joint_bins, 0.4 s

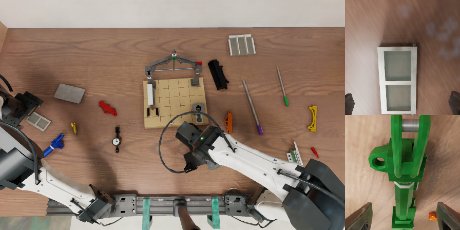R joints 51 91 50 -58 18 -62, 179 -126 47, 13 -32 -94, 93 37 0, 59. L joints 41 120 91 -50 -3 -18, 315 563 57, 11 18 -98, 88 -48 1, 89. Camera 62 32 784, 33 -1 -94, 0 -100 0

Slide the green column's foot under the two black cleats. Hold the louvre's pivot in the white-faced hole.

125 129 117 144 130 124 163 129 134 126 136 128 129 242
